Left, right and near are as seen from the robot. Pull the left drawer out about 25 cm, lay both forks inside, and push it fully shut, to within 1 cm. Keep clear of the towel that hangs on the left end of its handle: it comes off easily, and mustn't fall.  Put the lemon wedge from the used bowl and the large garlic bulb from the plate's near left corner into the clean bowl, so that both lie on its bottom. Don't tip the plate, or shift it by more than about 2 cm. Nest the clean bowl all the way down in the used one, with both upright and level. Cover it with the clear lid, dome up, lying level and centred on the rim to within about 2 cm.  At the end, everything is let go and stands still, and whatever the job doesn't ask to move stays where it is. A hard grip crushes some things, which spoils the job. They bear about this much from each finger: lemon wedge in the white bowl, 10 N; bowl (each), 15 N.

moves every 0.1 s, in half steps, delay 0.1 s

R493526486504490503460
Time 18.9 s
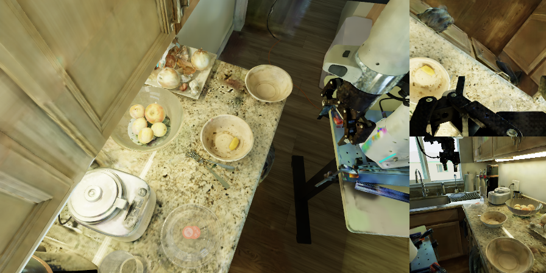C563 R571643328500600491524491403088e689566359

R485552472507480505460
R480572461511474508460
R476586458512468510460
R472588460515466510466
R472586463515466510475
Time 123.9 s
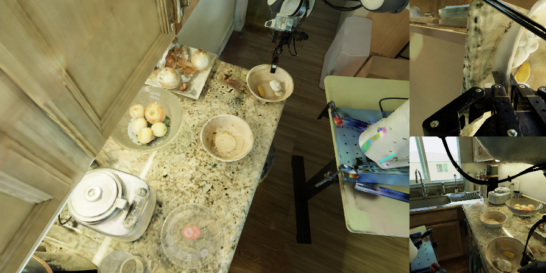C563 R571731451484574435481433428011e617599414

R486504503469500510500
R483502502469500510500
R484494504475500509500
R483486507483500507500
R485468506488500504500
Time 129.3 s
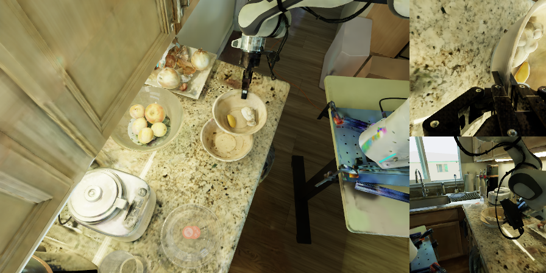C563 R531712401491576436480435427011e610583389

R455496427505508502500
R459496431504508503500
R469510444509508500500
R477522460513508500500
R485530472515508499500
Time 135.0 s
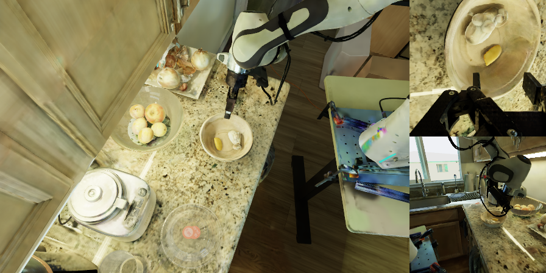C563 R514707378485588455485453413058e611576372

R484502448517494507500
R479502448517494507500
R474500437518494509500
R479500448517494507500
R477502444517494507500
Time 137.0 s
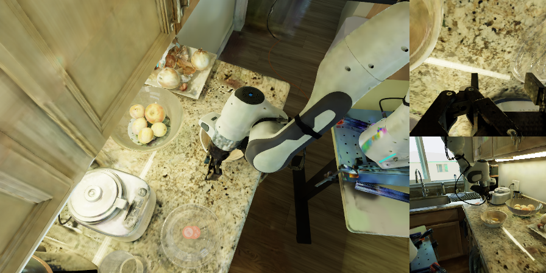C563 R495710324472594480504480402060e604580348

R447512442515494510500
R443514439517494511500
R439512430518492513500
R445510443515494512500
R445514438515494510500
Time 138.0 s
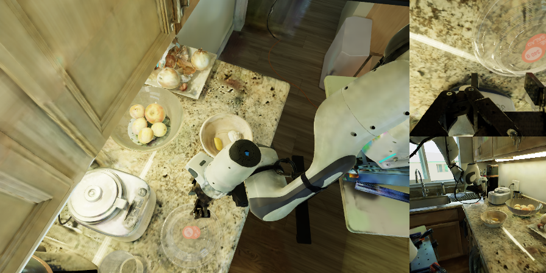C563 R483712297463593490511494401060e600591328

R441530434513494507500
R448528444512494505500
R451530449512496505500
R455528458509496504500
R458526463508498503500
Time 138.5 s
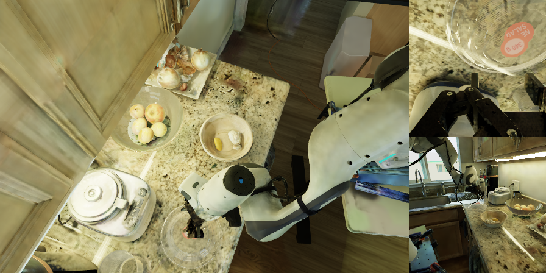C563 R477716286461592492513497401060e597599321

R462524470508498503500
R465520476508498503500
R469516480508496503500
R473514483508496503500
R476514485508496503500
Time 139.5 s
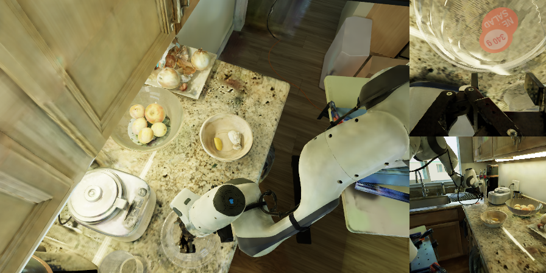C563 R472721277461592492512497401060e594609317

R487504500508496503500
R488504502508496503500
R488504502507496501500
R490504503507498501500
R494504501
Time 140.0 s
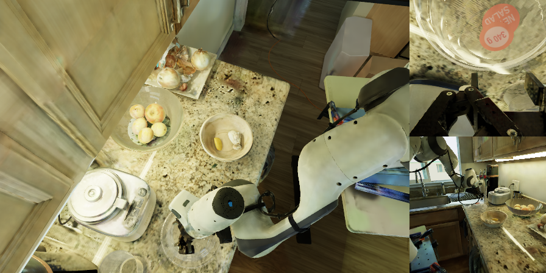C563 R471722277460592494513499401060e594610316

R497502499
hold
hold
hold
hold
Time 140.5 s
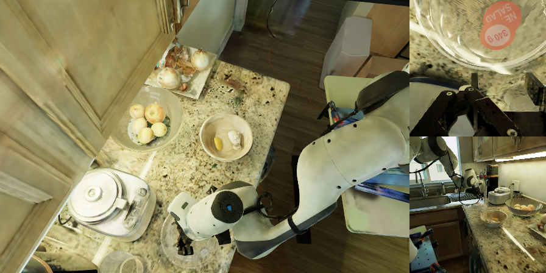C563 R470722277460591495514501401060e593612316

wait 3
R474510498
R448524496
R434528494
R425546494
R427562493
R450570490
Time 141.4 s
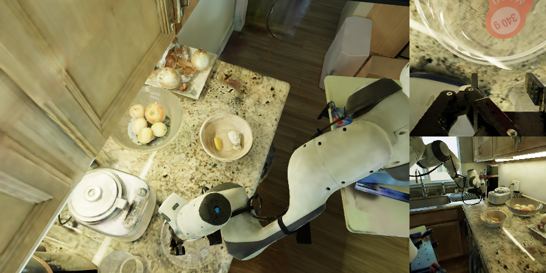C563 R463725277461592497513502401060e590619316

R472574490
R502552490
R523528492495498503500
R536506495493498504500
R549496499495500503500
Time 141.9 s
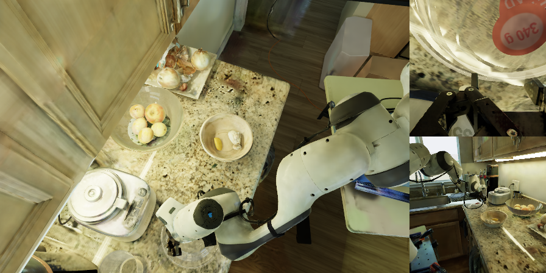C563 R461736277460592497514503401060e587629316

R564492505
R573488507
R579486508
R581486512
R582486514
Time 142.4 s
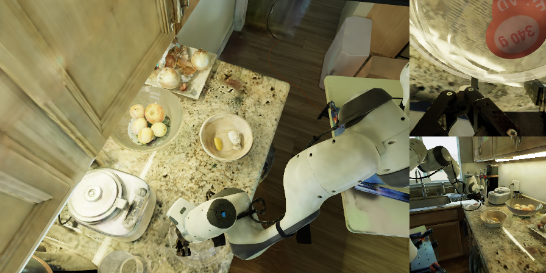C563 R468737277459591496514502401060e590623315

R583486515
R579486517
R572486517
R565486516
R549486512
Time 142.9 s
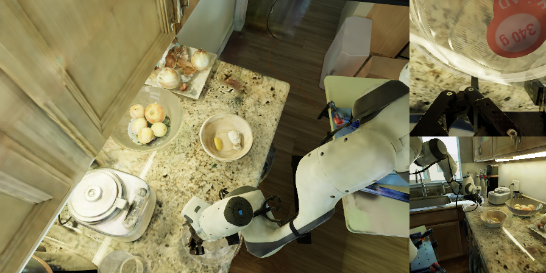C563 R478737278460592496514502401060e594615313

R542486512
R538486512
R535486511
R535486511
R537486510
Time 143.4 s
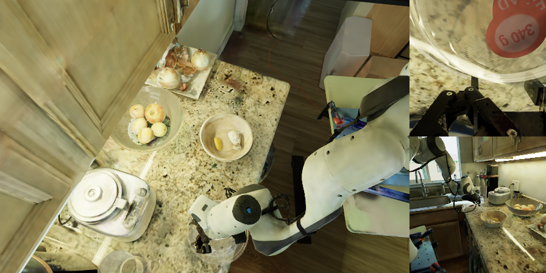C563 R483737279460592496514501401060e595611313

R534488509
R527488508
R522486507
R517486507
R515486508
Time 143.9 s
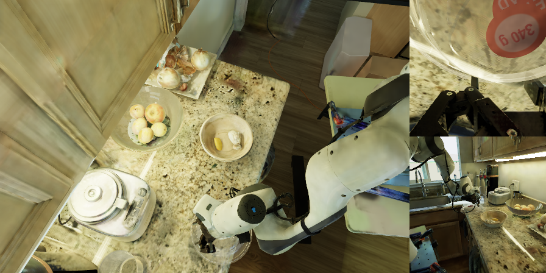C563 R486737279461592496514501401060e597609313

R513488507
R513490507
R511492503
R507496501
hold
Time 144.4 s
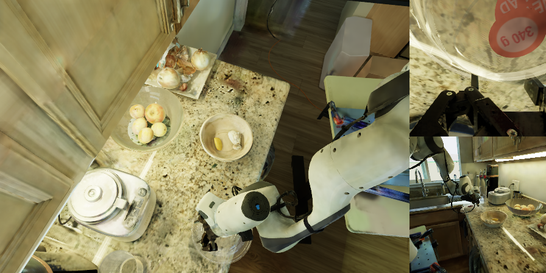C563 R488735280460591495514501401060e597607313

hold
R497502499
R496502500
R496502500
R496502497
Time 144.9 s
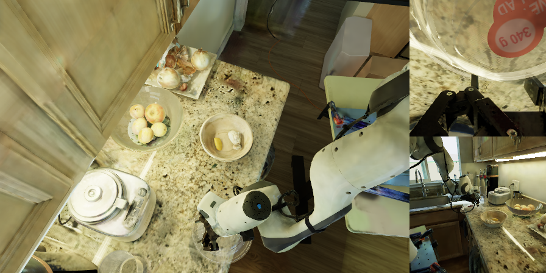C563 R488735280460591495513500401060e598606313

R496502497
R496502497
R496502497
R496502497
R496502497
R495502498
R496502500
R496502500
R496502500
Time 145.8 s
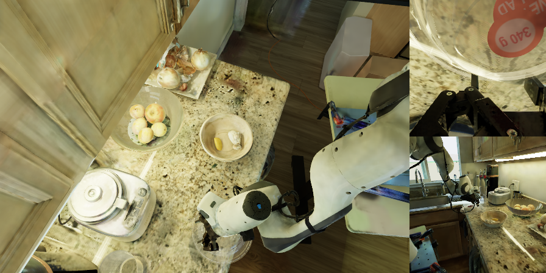C563 R488735280460591495513501401060e598606313

R497502499
R497504499
R497504499
hold
hold
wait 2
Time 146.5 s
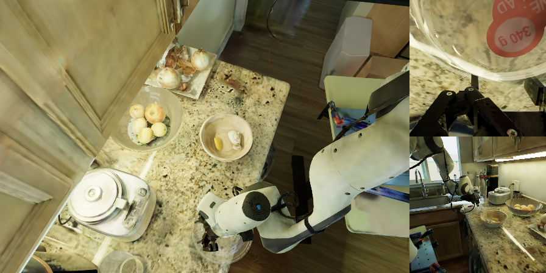C563 R488735280460591495514501401060e598607313

hold
R494460505
R488422506
R505402502514502497470
R530396498526502493470
R561416486541504492473
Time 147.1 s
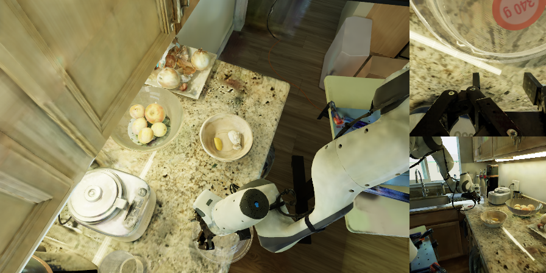C563 R485727281459591498513503401052e600604312

R581440478548508493483
R587460481554510495492
R583470490554510496500
R570474500555512498500
R559474505556512500500
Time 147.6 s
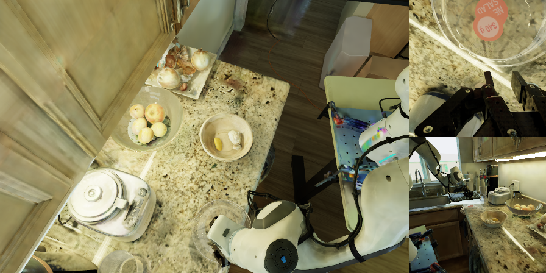C563 R499717274464590524514531406029e616600299

R552474504558510503500
R548474502560508507500
R548480497560502511500
R546486494559498514500
R542496494558490519500
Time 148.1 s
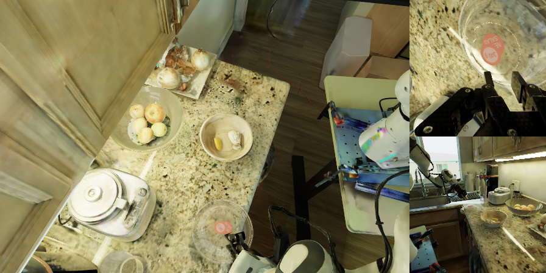C563 R513714272467578553514560421029e627606290

R538504496553484524500
R535510498551478528500
R535514498549476529500
R536514499547474530500
R538512500544472529500
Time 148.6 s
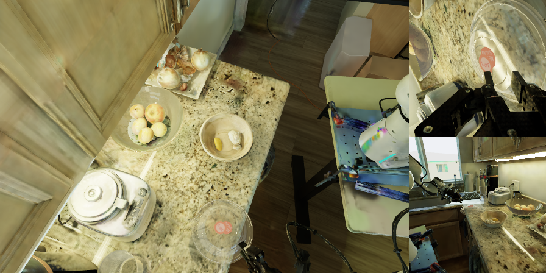C563 R523719267452556568517582445029e638617281

R538510500544470529500
R538508498544470529500
R539508497544470529500
R538508496543470530500
R537508494543468530500
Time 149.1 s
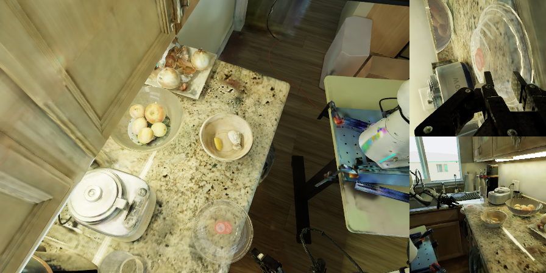C563 R533726264434531568515595472029e651629276

R537510492542466528500
R520516499531474524500
R505520504519482519500
R489520510510490515500
R482516509506494512500
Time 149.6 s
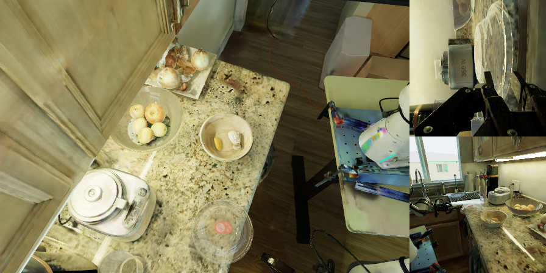C563 R540733263421510560509599495029e662642275

R481512503503496510500
R484510499500496509500
R486510498500496509500
R487510500500496509500e466500500
R488510502500498509500e463498499
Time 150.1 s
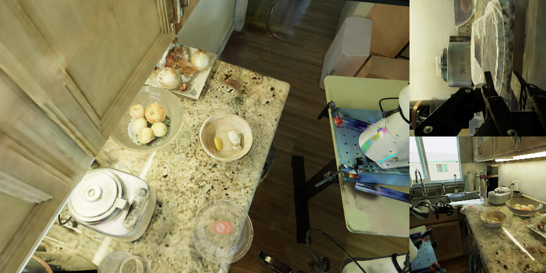C563 R538737264419506559507600499029e662647275

R488510504499498507500
R489504501497500506500
R490496498497498506500
R493492499497498508500
R495490498497498508500
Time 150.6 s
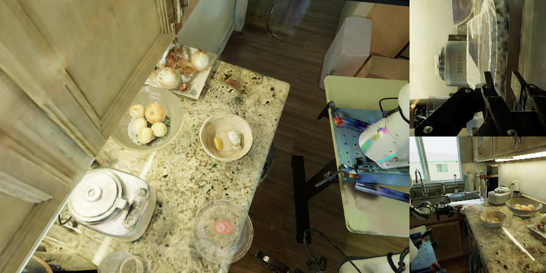C563 R538739264419505558506600500029e659649275

R494490501497500508500
R494490501497500508500
R494494501
R496496500
hold
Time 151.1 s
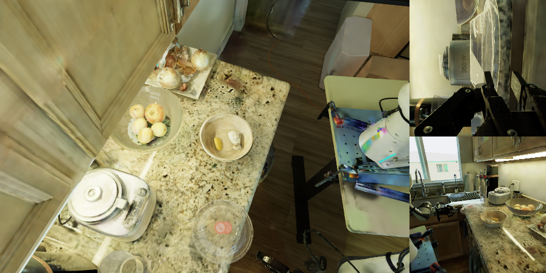C563 R537739264418503558503600499029e658649275

hold
R504498500
R505498502
R504498503
R502498504
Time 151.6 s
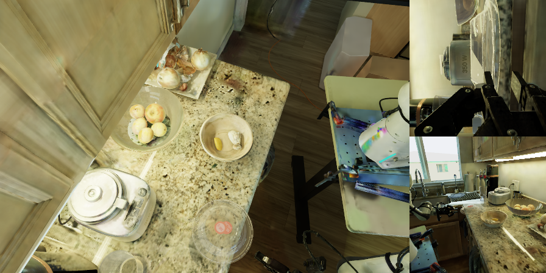C563 R537738264418503558502600498029e657649275

R502498504
R500500504
R500500504
R500500504
hold
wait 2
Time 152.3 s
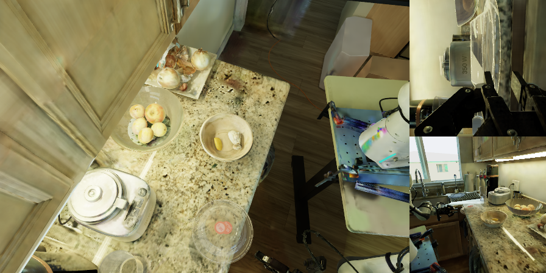C563 R537738264419503558502600498029e657648275

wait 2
R488500506
R476502515
R471502518
R466504518
R467502515e475492500
R470500511e476490501
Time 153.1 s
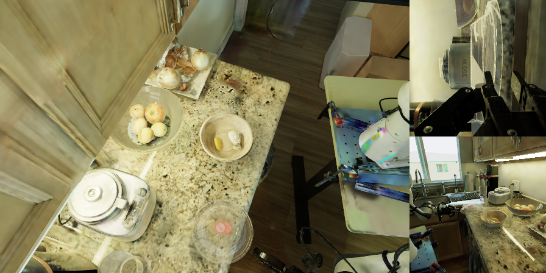C563 R534738267419502559503600500029e655648275

R475502509
R483506507
R485508506
R485508506
R488508506
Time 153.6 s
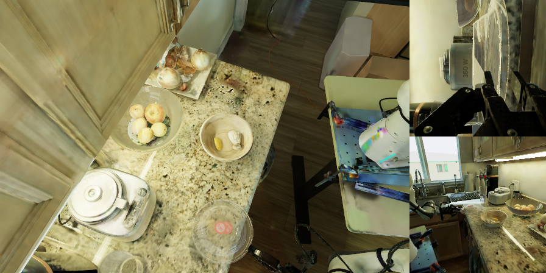C563 R530738269419502559503600500029e652647275

R488508504e487492500
R492506502e488492499
R494506501
R496504500
R497504499497500499471
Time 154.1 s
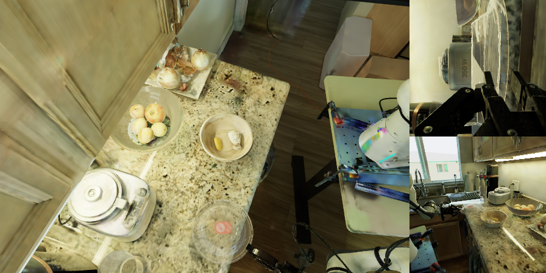C563 R529738270419502558503600500029e651647275

R498504501497498499471
R498504501497498499474
R498504501499498498483
R498502501500500500491
R500502500500500500491
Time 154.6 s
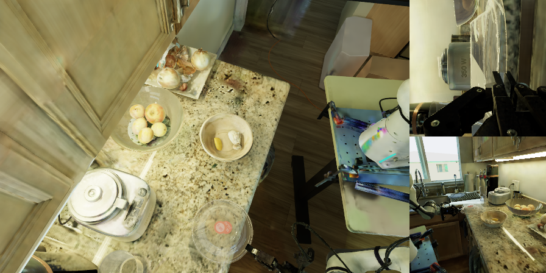C563 R529738270418503558503600499009e650646275

R500502500500500500491
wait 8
R500482500
R500462500
R500416500
R499372498
R501348524502502499491
R507344553501506497491
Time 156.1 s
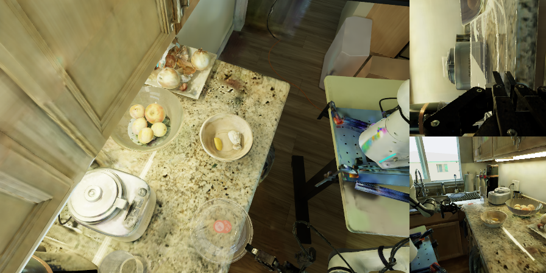C563 R527730269418503558502600497009e651640275

R511386582502510495491
R513430602503512494491
R514462608504512495491
R510476583505508497491e500458509
R505478579503508501491e497466508
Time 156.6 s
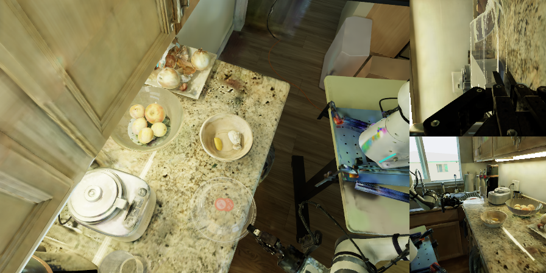C563 R528715284423505563504600497009e654624277

R503478580501508502491
R499480589498510501491
R496480574498510501491
R495478577498510501491
R494476580498510501491
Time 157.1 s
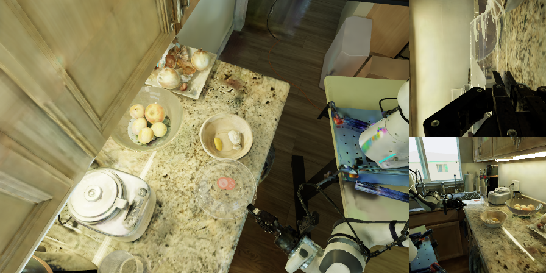C563 R529715299427504568504600498009e653621278

R492476588499512503491
R493476573499510503491
R492476576499510503491
R492476579499510503491
R492474588499510503491
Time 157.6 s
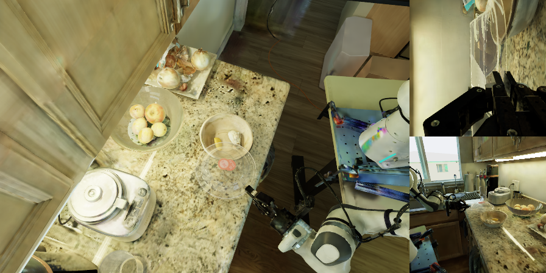C563 R529715315432505573505600498009e650619278

R491474573499508503491e479474511
R490474575497510504491e474474511
R492476579496510502491
R492476588496512502491
R491474573497510504491
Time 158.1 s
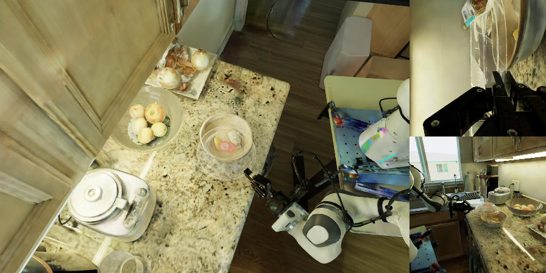C563 R529715330437505577505600497009e646618279

R490476571499510503491
R489478565499508503491
R489478560499508503491
R488478554500508504491
R486488534500504504491
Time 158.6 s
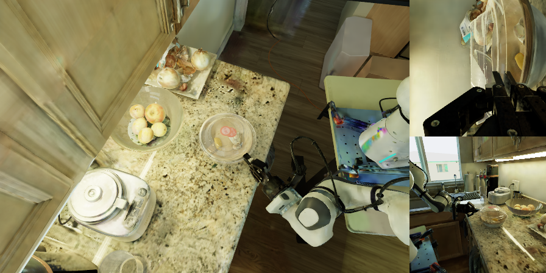C563 R529715344442506581506600496009e642617280

R485496519
R484500508
R484502504500500504491
R483500502e490514498
R482502500500500504491
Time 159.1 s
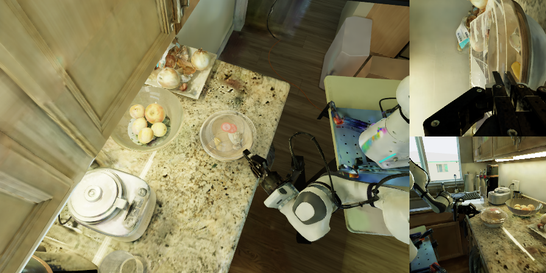C563 R530717348444508582507600494009e640617281

R479504499497500504491
R478506498496498502491
R478504498
R478502496
R479500495
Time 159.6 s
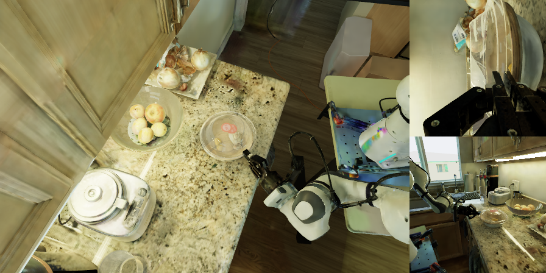C563 R530719348444510582507599493009e639618281

R479500495
R480500497
R480498497
R480498497
R482498496
R485498497
R492496497
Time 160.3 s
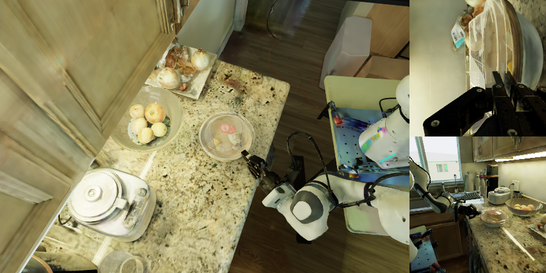C563 R528720348443511582507599492009e638618281

R498494501
R502494504
R502494504
R502494504
R504494503
R503494501
R503494501
R503494501
R503496501
R504496500
R504496500
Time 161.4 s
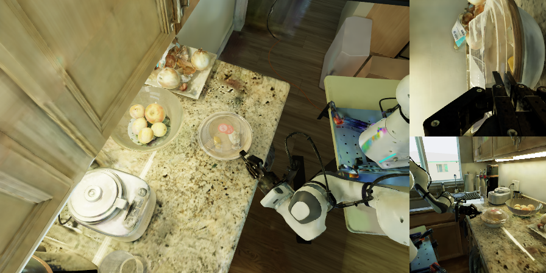C563 R527719348443510581506600492009e637619281

R504496498
R504496500
hold
hold
hold
hold
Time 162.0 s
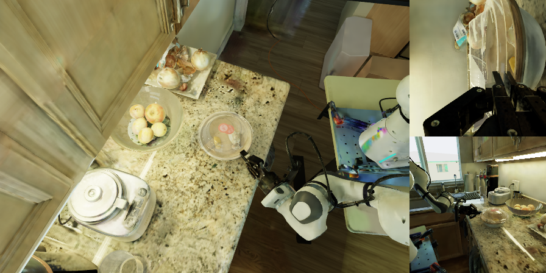C563 R528719348443509581506600493009e638619281

hold
R500500500497502499514
R500498500497502499507
R502496499497502499506
hold
R506500495
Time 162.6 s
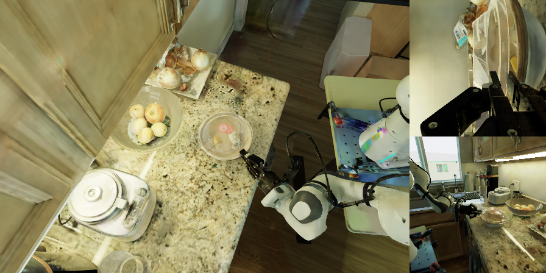C563 R527718348443509581506600493016e638619281

R511500490
R515498485
R519498481
R523498479
R526498480
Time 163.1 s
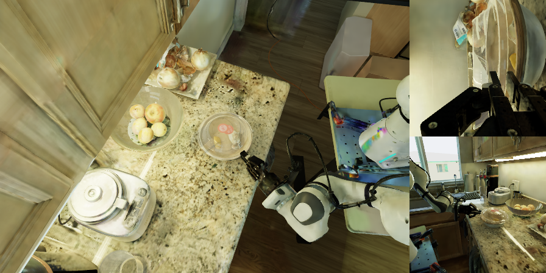C563 R528718346442510581506600492016e639618281

R526500480
R528500481
R536494470501506497500
R544488459501506497500
R553476445502506495534
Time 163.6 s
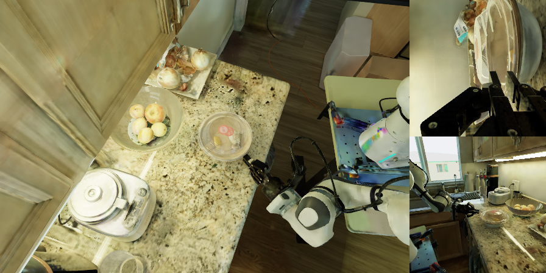C563 R530717341441509580504600491016e642616281

R557468441502504495534
R550472453501504493531
R554448452501506493522
R557424450501508493514
R546436462500508491505
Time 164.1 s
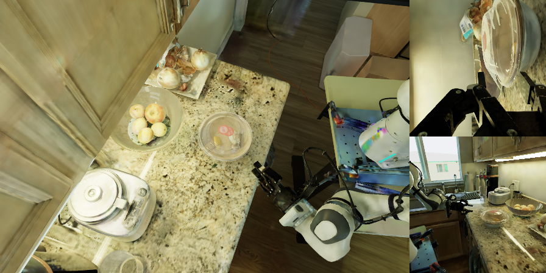C563 R537710331440508580503600492047e648610282

R535458480500506491500
R524482499500506491500
R516496510501506493500
R509498509501506493500
R507498505502504495500e490490507
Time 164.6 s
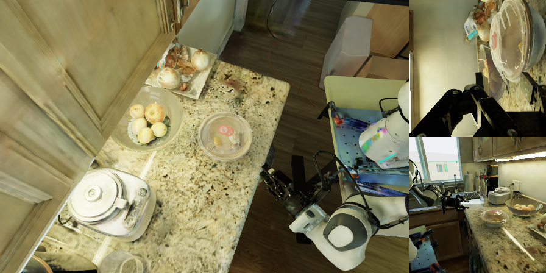C563 R541704327441509580504600491050e652602285

R505498502500504496500
R504500500
R504502500
R502504499
R502504499
